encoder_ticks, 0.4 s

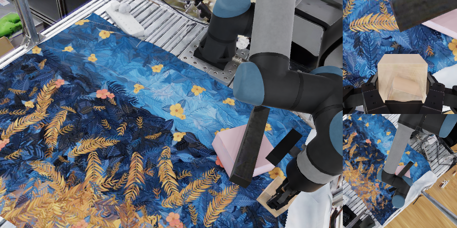R joints -156 -64 92 -117 -90 -231, 517 381 155, -1 -1 -100, -97 25 1, 57. Camera 913 215 776, -57 -22 -79, -51 85 13
277,1315,3097,715,1023,-580,57

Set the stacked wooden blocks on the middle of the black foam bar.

277,1311,3094,716,1021,-580,17
